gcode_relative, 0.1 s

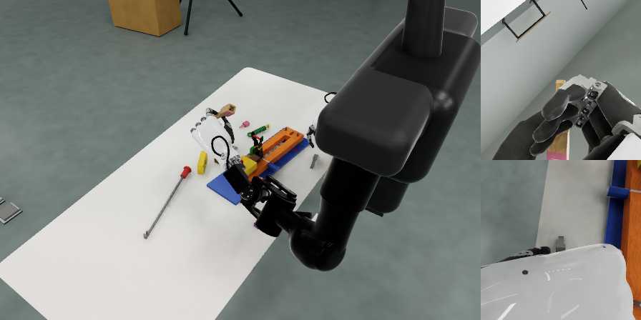R 229 -149 59, -6 63 -78, 100 10 0, 27, tips -36 122 221, -30 165 205, -40 120 158, -60 125 150, -80 130 142. L 439 98 250, 42 -90 15, 68 42 61, 9, tips 36 132 219, 33 158 206, 41 123 159, 61 128 151, 82 134 144. Camera -118 796 841, 43 -62 -65, -82 -57 0

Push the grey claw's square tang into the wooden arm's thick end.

T1 G91 G1 X0.8 Y1.0 Z-5.9 A0.0 B0.0 C0.0 S33.5
T2 G91 G1 X0.0 Y0.0 Z0.0 A0.0 B0.0 C0.0 S0.0
